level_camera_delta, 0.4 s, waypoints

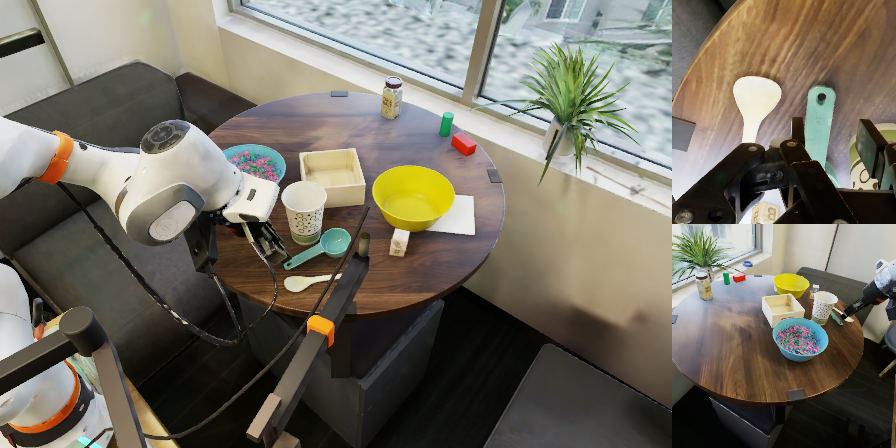R -98 698 590, 38 91 17, -40 -1 92, 36. Camera 755, 1 73 69, 100 -1 0

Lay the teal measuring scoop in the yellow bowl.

R511496501499499498501
